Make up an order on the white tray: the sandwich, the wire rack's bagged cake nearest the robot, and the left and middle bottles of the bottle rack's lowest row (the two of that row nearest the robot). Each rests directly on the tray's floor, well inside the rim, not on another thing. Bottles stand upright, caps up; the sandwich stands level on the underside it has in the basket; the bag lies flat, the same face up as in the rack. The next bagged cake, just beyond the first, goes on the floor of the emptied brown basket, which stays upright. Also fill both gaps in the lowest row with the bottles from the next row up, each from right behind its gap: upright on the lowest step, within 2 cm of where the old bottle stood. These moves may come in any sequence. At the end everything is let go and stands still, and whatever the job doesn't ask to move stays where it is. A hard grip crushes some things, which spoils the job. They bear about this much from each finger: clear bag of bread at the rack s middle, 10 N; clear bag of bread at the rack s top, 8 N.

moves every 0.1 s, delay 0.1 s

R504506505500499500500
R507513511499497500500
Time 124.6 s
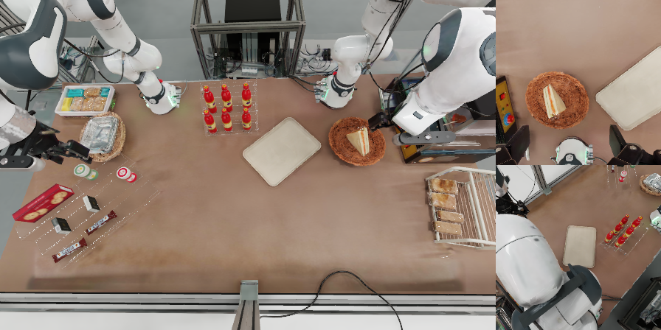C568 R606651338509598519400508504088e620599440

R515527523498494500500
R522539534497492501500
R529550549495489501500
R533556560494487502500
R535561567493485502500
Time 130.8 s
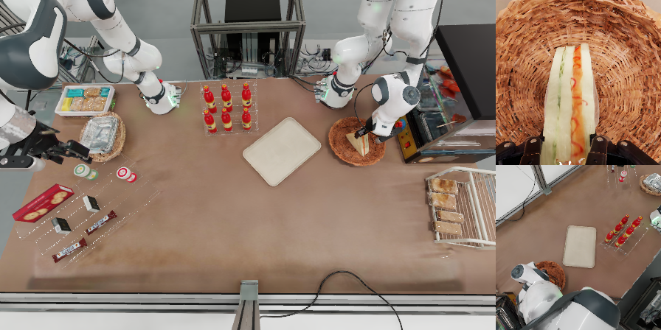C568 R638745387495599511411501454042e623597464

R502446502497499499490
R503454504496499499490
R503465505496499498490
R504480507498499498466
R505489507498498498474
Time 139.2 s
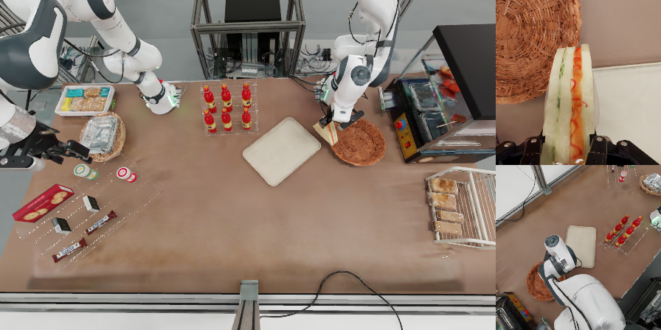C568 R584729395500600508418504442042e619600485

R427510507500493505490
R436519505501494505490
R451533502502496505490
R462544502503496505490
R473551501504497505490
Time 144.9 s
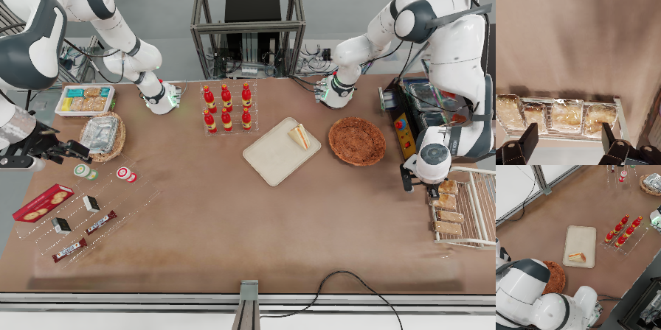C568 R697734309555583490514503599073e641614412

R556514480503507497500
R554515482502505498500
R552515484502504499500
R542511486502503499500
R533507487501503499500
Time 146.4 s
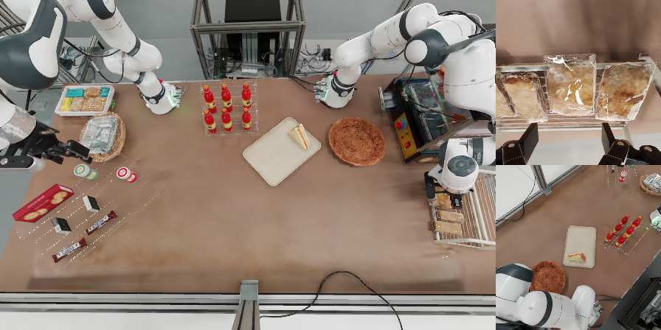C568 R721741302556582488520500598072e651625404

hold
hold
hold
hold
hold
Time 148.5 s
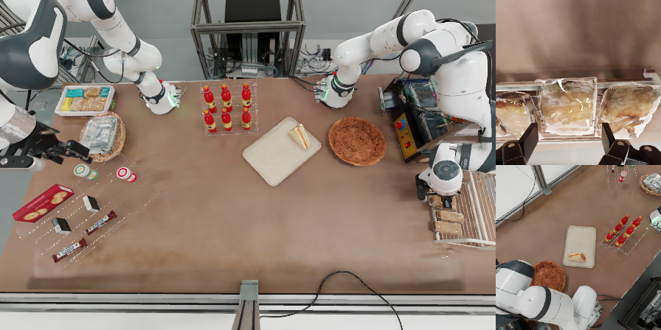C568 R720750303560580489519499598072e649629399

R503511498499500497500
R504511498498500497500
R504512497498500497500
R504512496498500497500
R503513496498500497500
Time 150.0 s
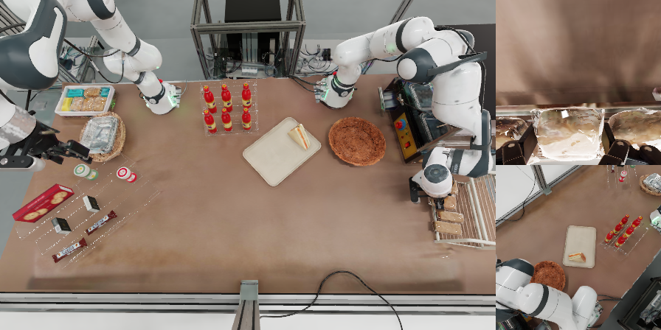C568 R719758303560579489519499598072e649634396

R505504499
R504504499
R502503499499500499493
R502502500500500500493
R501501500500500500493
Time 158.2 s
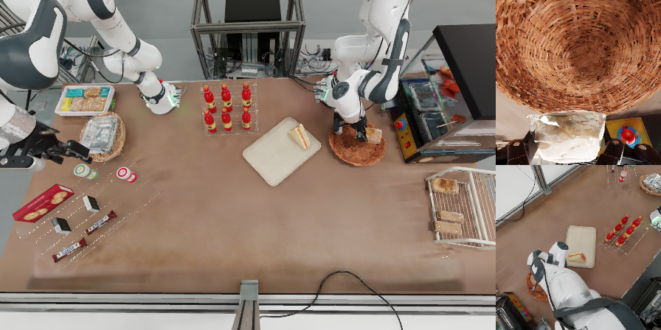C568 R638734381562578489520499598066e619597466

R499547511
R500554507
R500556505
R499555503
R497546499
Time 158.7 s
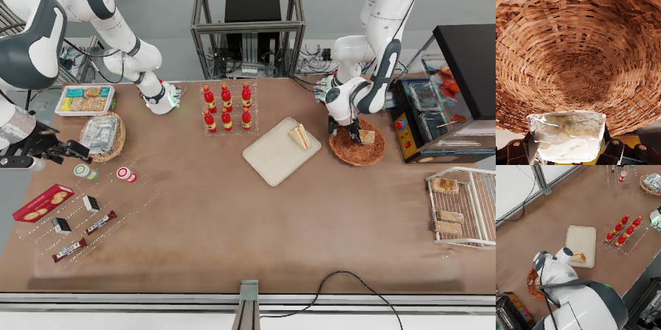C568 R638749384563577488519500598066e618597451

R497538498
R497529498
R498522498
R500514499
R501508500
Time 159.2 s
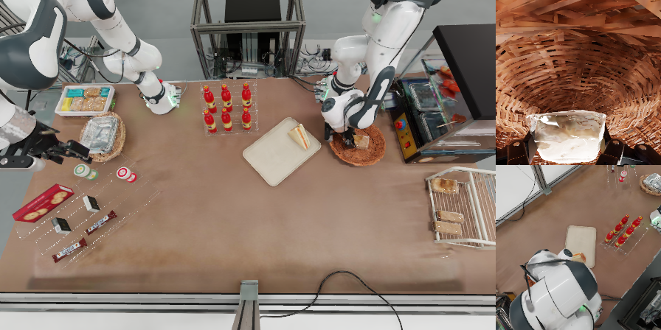C568 R637760384562578490518498598066e619601434

R502503500
R502501501
R502501501
R502501501
R502501503499501501514
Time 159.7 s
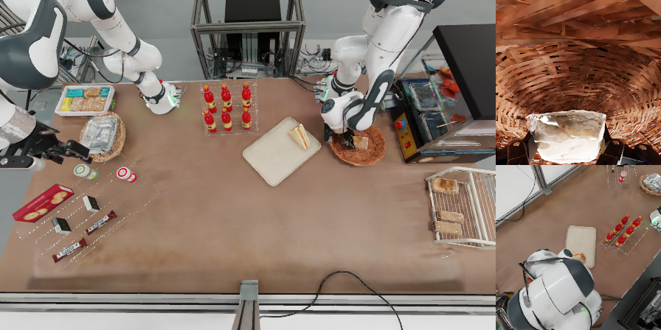C568 R637761383562577489519500598066e619601432

R501501504500501501514
R501501505500500501514
R500500505
R500500503
hold
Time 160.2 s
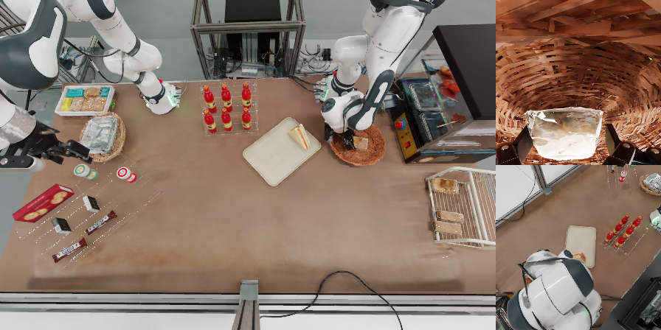C568 R637761384562578488519500598080e619601432

hold
R500498500
R500498500
R500498500
R500498500
R500498499
R500498499
R500498499
R500498500
R500498500
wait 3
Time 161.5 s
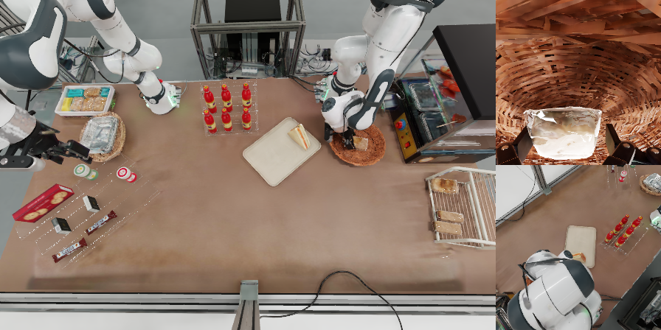C568 R637761384562578488519500598080e619601433

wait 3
R499491500
R499482500
R500461500
R499442501
R501427499
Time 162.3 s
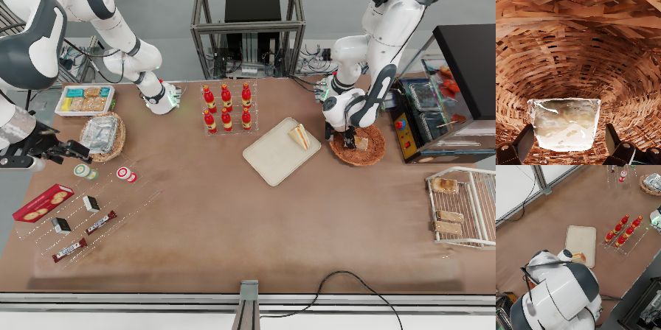C568 R637755384561578490517499598080e619599443

R503418498
R516430488499500499500
R526446479501498500500
R540471464505495501500
R549492451509492503500
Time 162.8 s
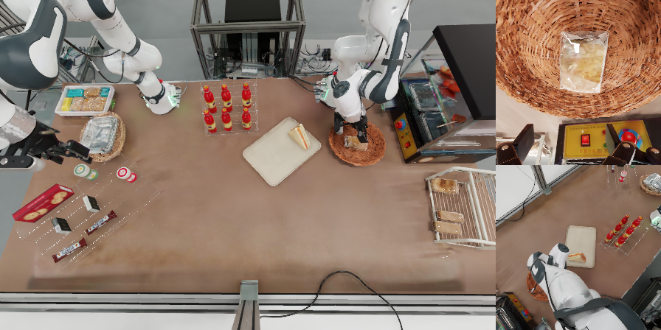C568 R642730377560578486519503598080e620597467

R556504437511490503500
R560511426512490503500
R561518420513491503500
R561522418513491503500
R561523418513491503500
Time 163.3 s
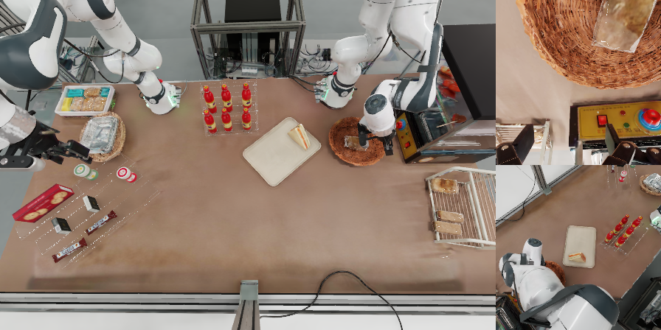C568 R662726355557582497509497600080e624598450

R560522419513490503500
R559520420513490503500
R558519421512490503500
R556520427511491503500
R554523434511491503500
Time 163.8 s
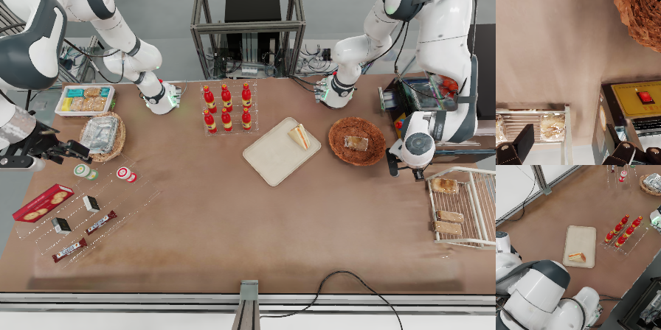C568 R684727328555583510499489599080e632607422

R553528448510493503482
R551531460509494504482
R551535474508495504482
R552537485507496504500
R552538494506497504500
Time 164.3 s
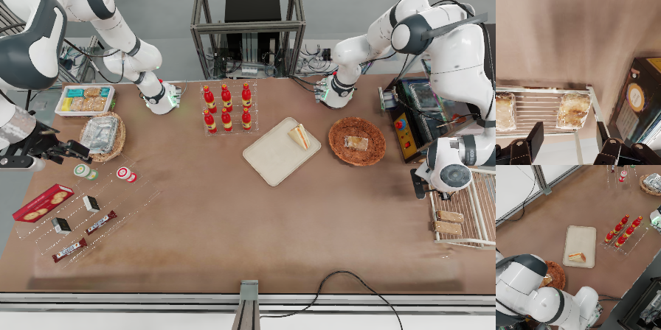C568 R704731314554582517494483598062e640619406

R551539500505497504500
R548539501504498504500
R545539500503499504500
R536537499502499504500
R528534498502499503500
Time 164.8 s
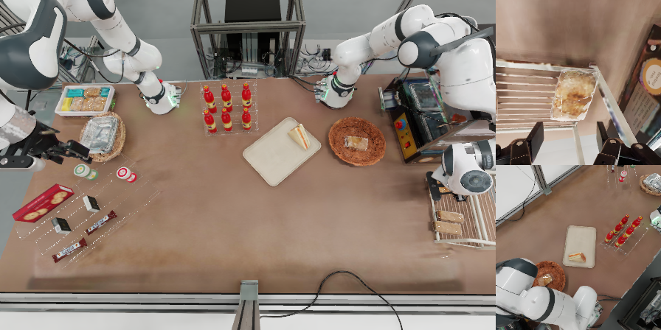C568 R723737316554582520492481598062e646626401

R515529496502500503500
R507525495502500503500
R502522495503500503500
R500521496503500503500
R500521497503500503500
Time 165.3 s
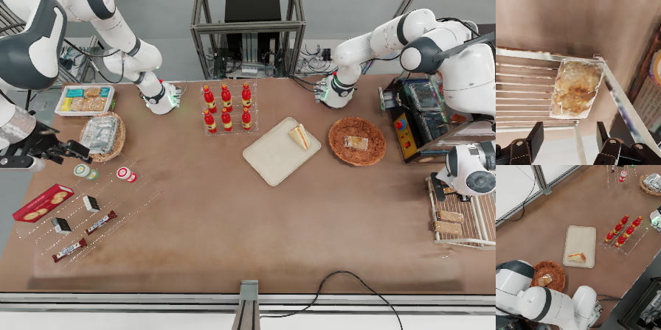C568 R727739315554582520492482598062e649629400

R500522497503500503500
R500521498503499503500
R500517499502499502500
R500511500
R500503502
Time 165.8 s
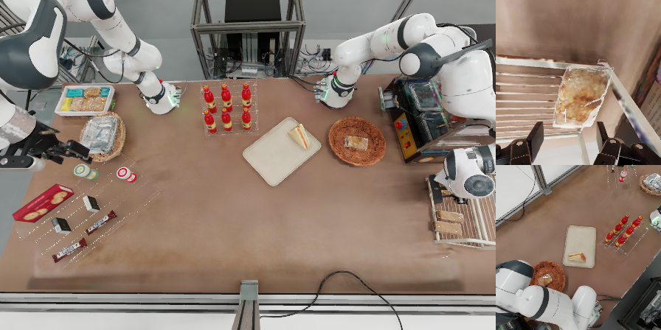C568 R727745314552583521493480598062e650632398

R499497502
R499494502
R498495502
R498496503
R497497504
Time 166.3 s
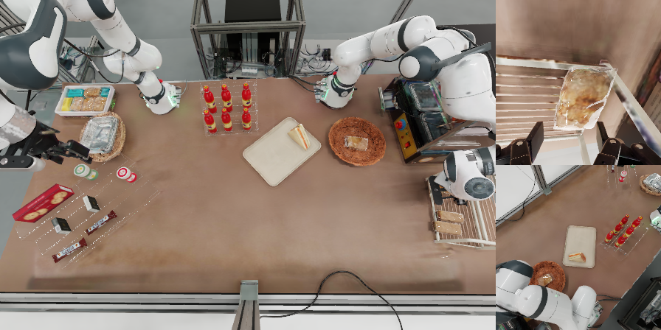C568 R727745314552583522492479597062e650633397

R498498504
R498498504
R498499504
R498500504
R498501504
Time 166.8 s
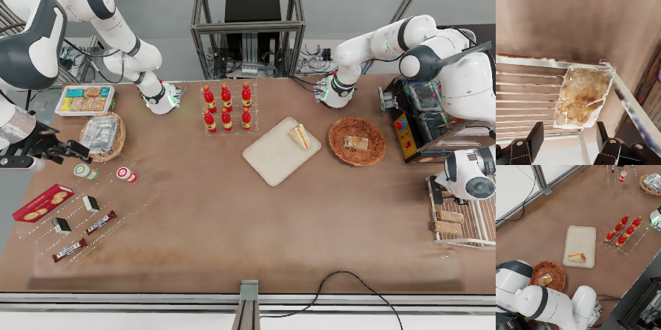C568 R727744314552583522492479597062e650633397

R498501502
hold
hold
hold
R501500498
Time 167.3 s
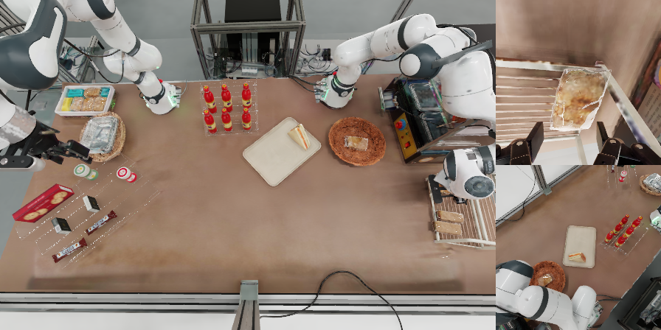C568 R726745315551583522492478597062e650633397

R501500498
R505503499500499498500
R508507501500498496500
R514513502501495492500
R520519504501494488500
R521523503502494487500
R519524499502495487500
R515522495501497490500
R514520494501498491500
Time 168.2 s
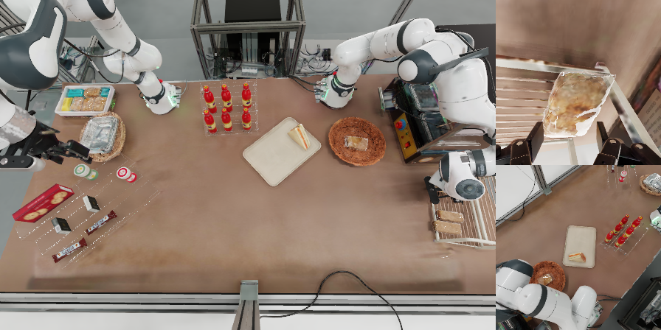C568 R729751319555579527484479596062e650636395

R513513493501499493500
R513508492501500493500
R512504492500500494500
R512503491500500494500
R511504491500500494500
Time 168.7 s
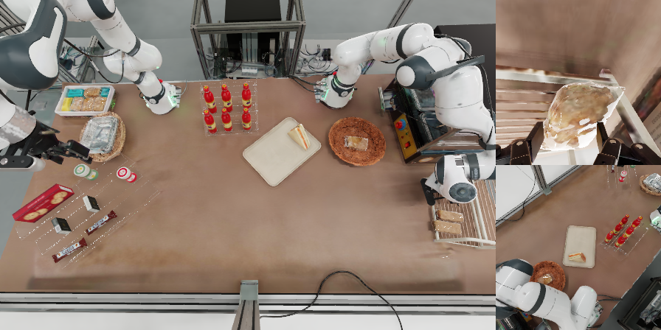C568 R730755319556578528483478596062e650639393

R511506491500500494500
R511507491500500494500
R511507491500500494500
R511507491500500494500
R510507491500500494500
R510508491500500494500
R510508491500500494500
R508508487500500495500
R504507485500500497500
R502506482
R500505480
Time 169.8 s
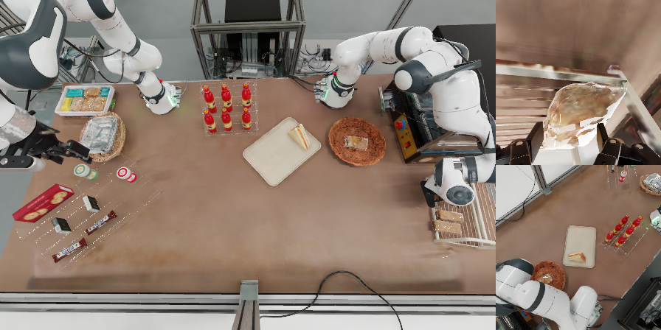C568 R732756316559576527483479596062e650642391

R499504480
R497503480
R496503480
R495503481
R494503481
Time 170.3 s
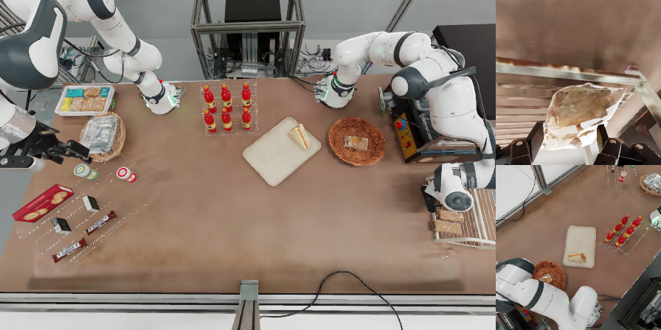C568 R732756310561574527483480596062e650647389

R494504481
R494505481
R494505481
R493505481501500503500
R493505481501500503500
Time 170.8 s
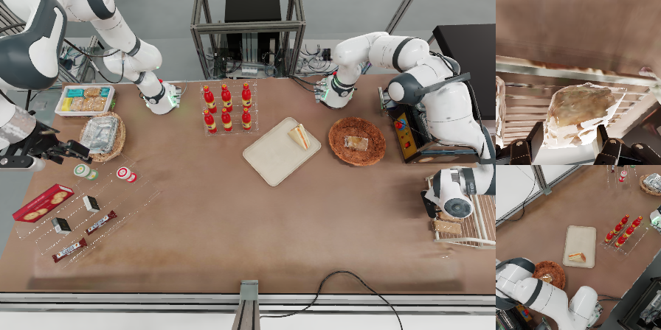C568 R731756305563573527482480596062e649652387

R493505486501500504500
R494505491501499504500
R494502494500501505500
R494500496499503505500
R494493497496507507500
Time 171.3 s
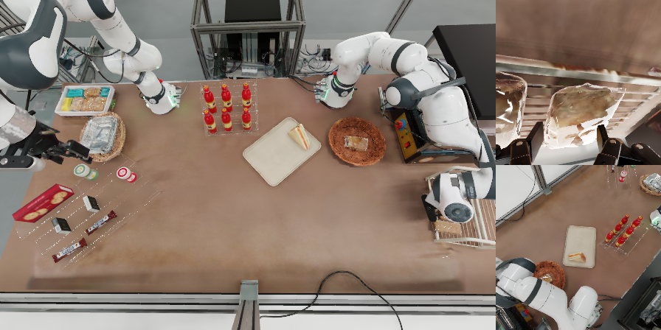C568 R731756302563573527482480596062e650654386

R494486497494511508500
R493479502491515508516
R492472510491517508516
R489471519491518507516
R484473526492518506500
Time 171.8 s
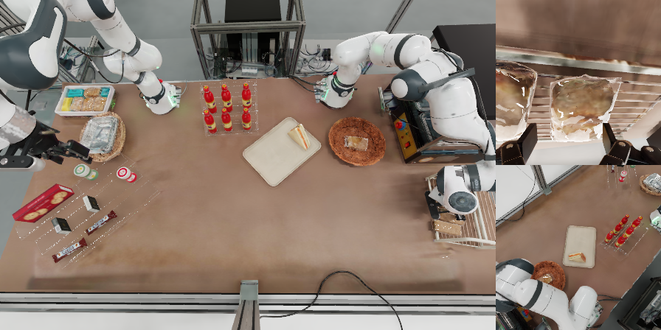C568 R732752298562578508499491600078e651645391

R481477529493516505500
R480481529494514504500
R483486525496511503500
R486490521497508502500
R489492515498504501500
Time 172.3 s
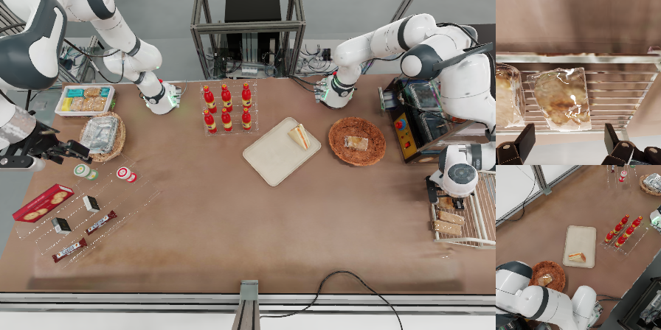C568 R728748304559581492516498599078e651631399

R492494510498502501500
R494495507
R496496506
R500500500500500500500
R500500500
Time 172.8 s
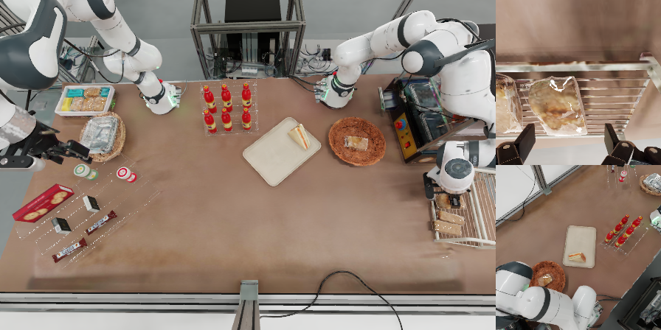C568 R727749305558581491517498598078e651629400

hold
hold
R501497499
R501497499
R501496499
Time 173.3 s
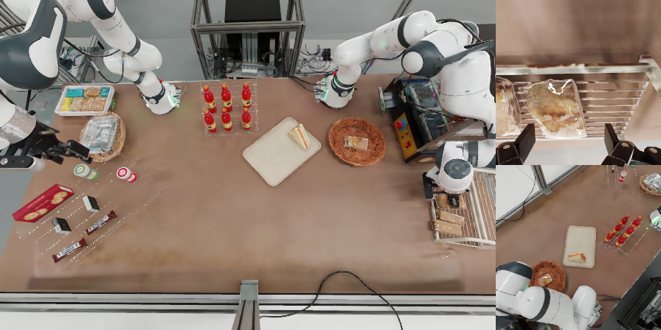C568 R727749305558581491517498598078e651630400

R501496499
R501497499
R500497499
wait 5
R502500500500499500495
R504501497500498499495
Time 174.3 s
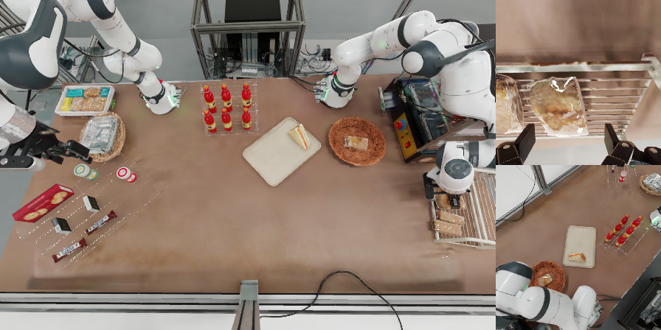C568 R727749305558581491517499598078e651630400

R506502495500497499495
R505503494500497499500
R505506493500497499500
R506510492500496499500
R506512490500496499500
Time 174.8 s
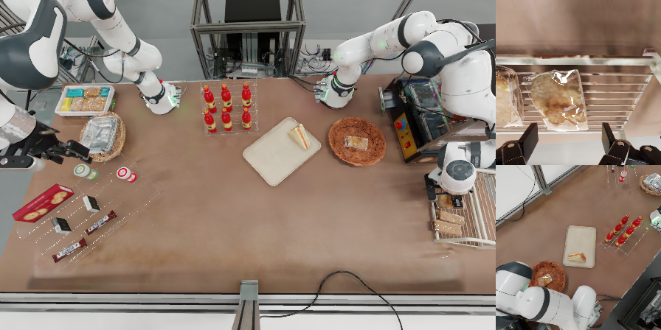C568 R729747304559580492514499599073e651630399

R507513489499496498500
R506513488499496498500
R505512490500497499500
R504512492
R502513493
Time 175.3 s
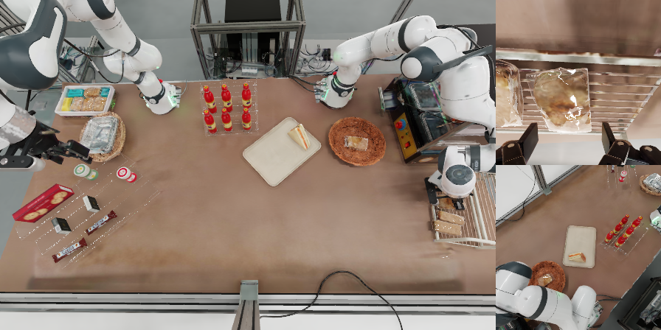C568 R731750302561579494511500599073e652634397

R501515494
R500516495
R500517495
R500516495500499499500
R500516495
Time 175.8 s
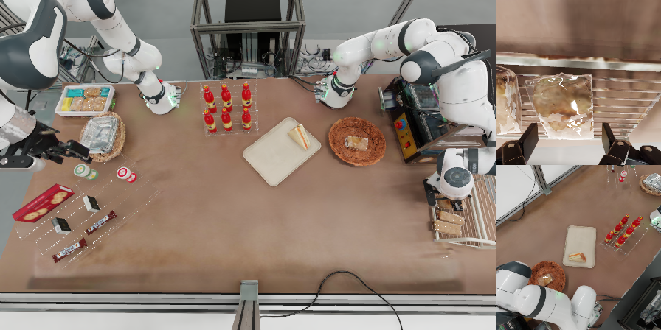C568 R731753302560580494510500600073e653636396

R500514495
R501513494
R502513494
R502514495
R502514495
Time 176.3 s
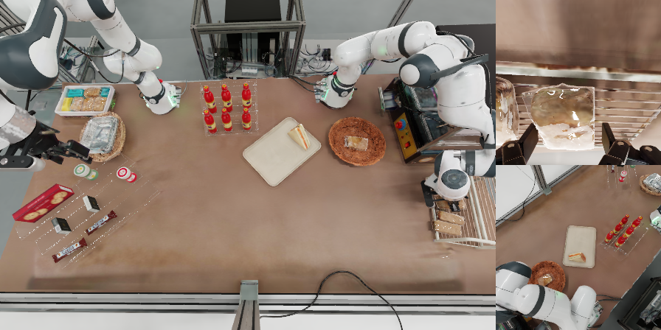C568 R731756302560580495509500600073e653638395

R502512495
R502509494
R502507494
R501505494
R501505494
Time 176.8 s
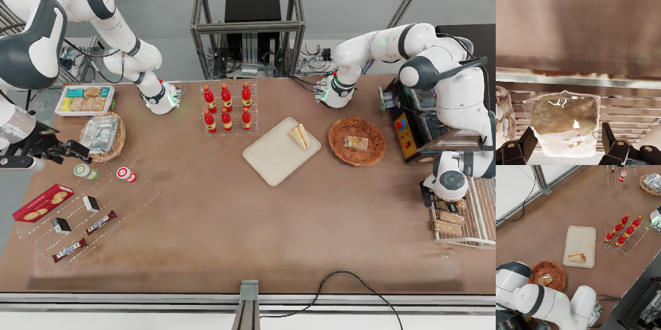C568 R731758302560580495508499600073e653639394

R501505494
R501505495500501499492
R500505496500500500492
R500503497499500500492
hold
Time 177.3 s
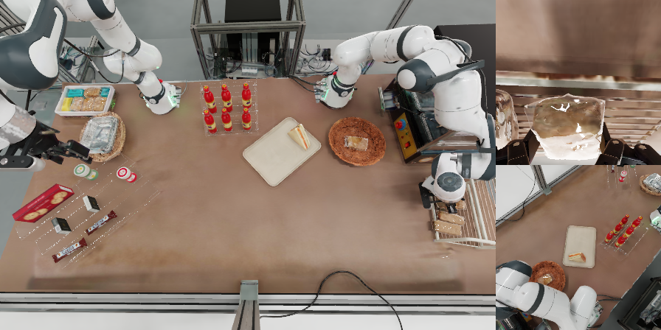C568 R731759300562578495509499600065e652641393

hold
R499501501
R499501502
R499501502
R499501502
R499501502
R499498502
R499495502
R499492502
R499489502
R499486502
R499486502
R499484502
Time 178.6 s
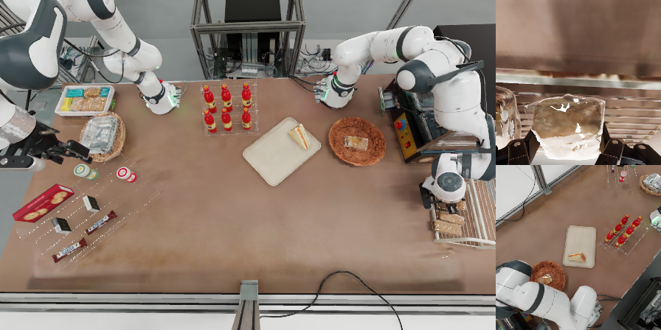C568 R731758300562578494509500600065e652641393

R499482503
R498481504
R498480504
R498480505
R497480507
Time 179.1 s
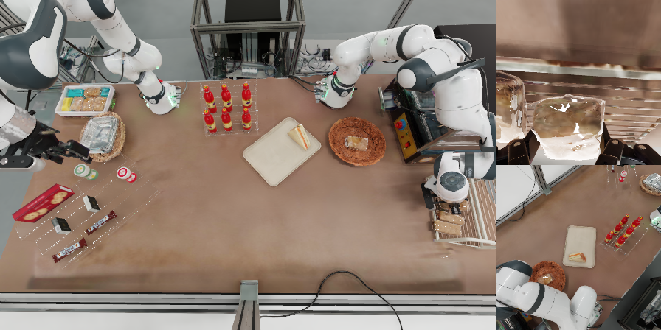C568 R732755298562578493509502600065e652639394

R497480508503500501500
R497481509503500502500
R496483510504500502500
R496483511504500502500
R495483512504500501500
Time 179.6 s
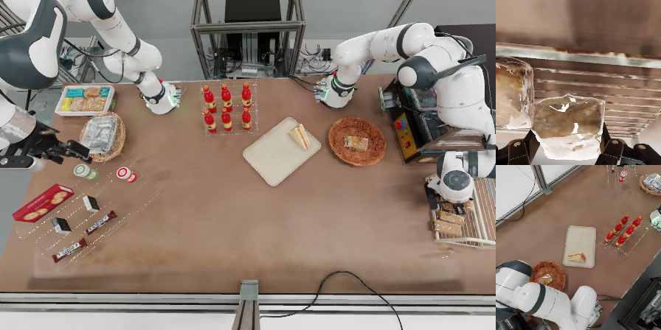C568 R732752298562578492509503600065e652638394

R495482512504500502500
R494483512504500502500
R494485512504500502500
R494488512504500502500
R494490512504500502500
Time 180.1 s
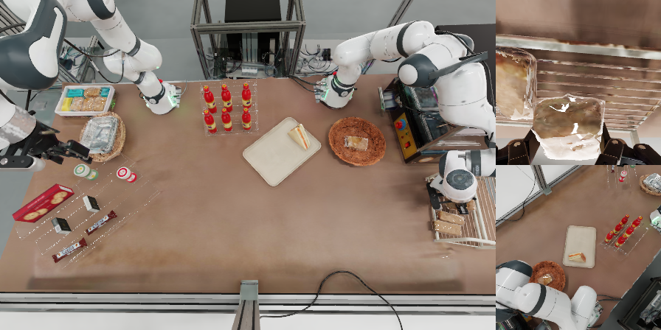C568 R733749297562578492509503600065e651636395

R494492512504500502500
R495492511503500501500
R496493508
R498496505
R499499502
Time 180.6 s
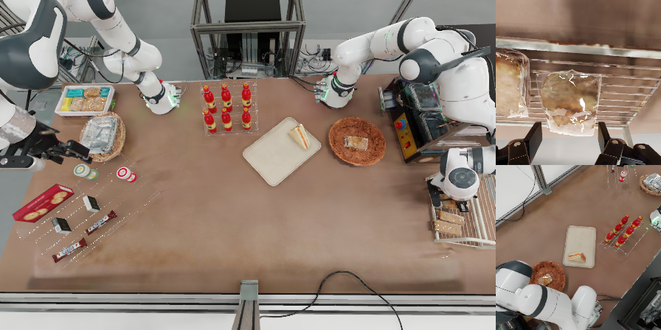C568 R731746300561579495509500600065e651634397

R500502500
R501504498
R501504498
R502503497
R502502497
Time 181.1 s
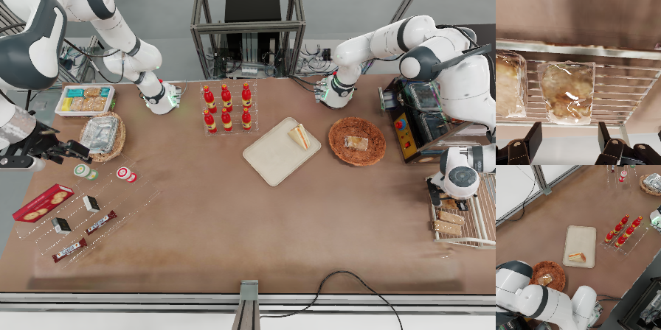C568 R731746301561579495509499600065e651633397

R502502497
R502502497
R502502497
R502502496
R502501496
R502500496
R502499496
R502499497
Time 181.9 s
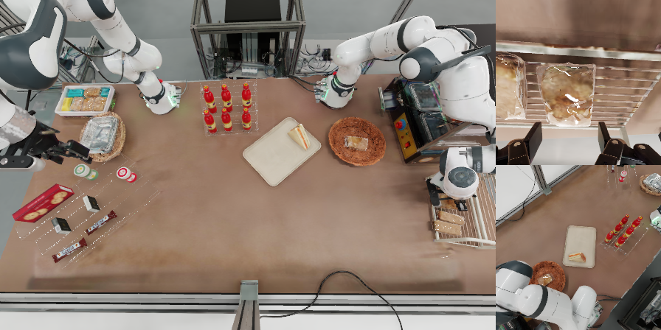C568 R731747301561579495509499600065e651633397

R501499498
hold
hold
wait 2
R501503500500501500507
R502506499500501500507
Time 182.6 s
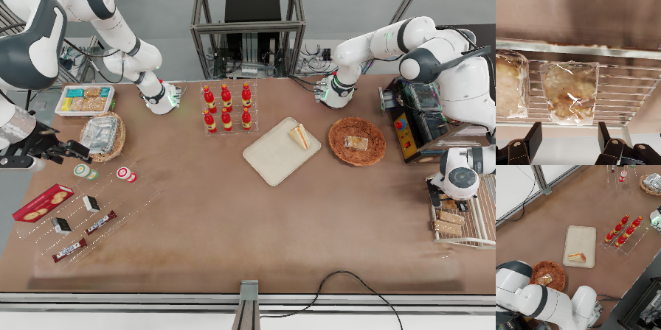C568 R731747300561579495509500600065e651634397

R503509499500502500507
R503510498
R504510497
R504508497
R503507496
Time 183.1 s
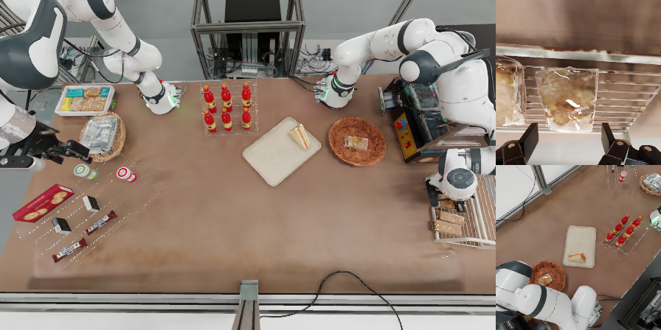C568 R731750301561579495509499600072e652635396

R503507497500503500500
R502508497
R503508497
R503509497
R502509497
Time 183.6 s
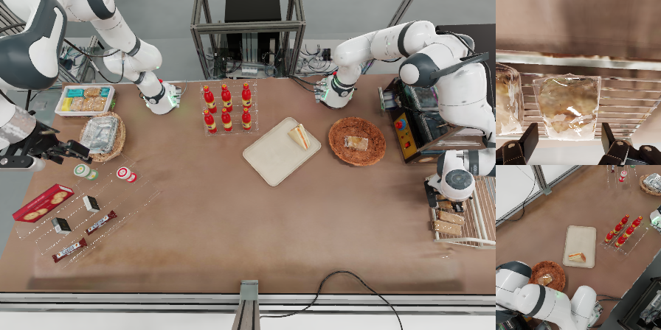C568 R732753301560580495509499600072e653637395

R502509497
R502509497
R503507497
R503507497
R503507497
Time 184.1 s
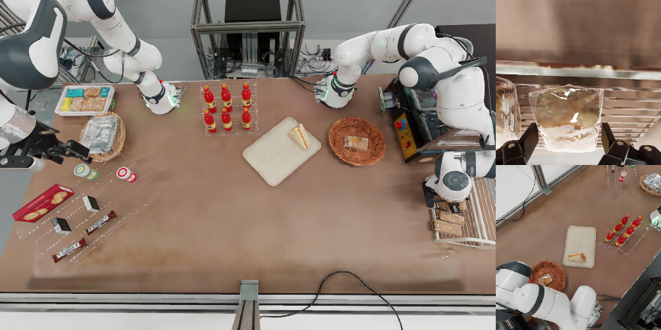C568 R732757300560580495510499599072e653640394

R503508497
R503507497
R503505497
R502502497
R502499497
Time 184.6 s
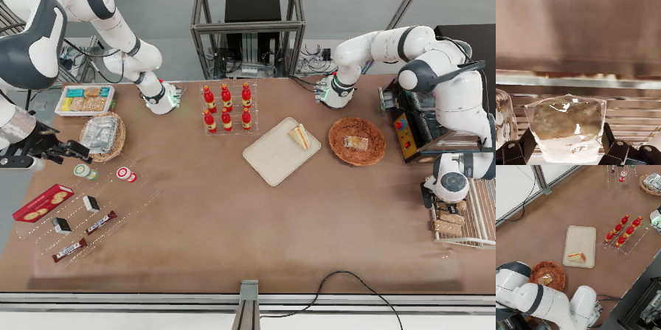C568 R732760300559580495510499599072e653641393

R502498498499502498500
R502497498499502498500
R502498498
R501498499499501498492
R500499500499501499492
